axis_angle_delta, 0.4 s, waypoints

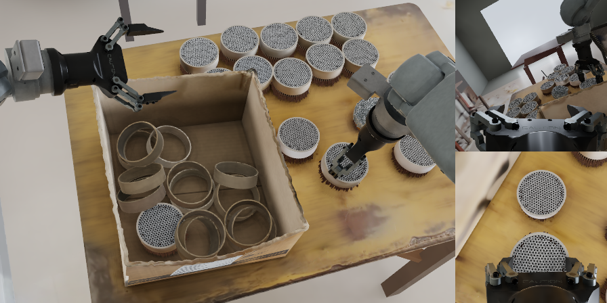R 617 -276 78, 12 11 -99, 69 -73 0, 77. L 687 60 288, 38 -89 -26, -86 -24 -46, 100. Camera 169 3 870, 51 -5 -86, -1 -100 6

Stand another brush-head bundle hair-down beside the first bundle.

right position: -0.1 -0.1 -1.4; rotation: -0.45 0.68 -0.57 0.3; gripper: 3.6
left position: 0.0 0.0 0.0; rotation: 0.95 -0.02 -0.33 0.1; gripper: 10.1
